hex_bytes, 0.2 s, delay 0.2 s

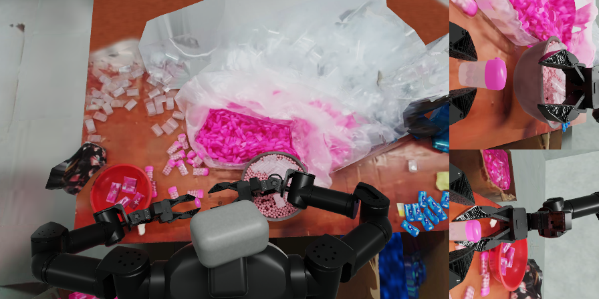R -57 1199 172, -95 26 -17, -17 2 98, 55. L -118 1277 168, 89 38 26, 28 2 -96, 34. Camera 1373, 0 95 30, 100 0 0

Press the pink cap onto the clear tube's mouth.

82E8067748008008006487158408728FB7FE790FFF
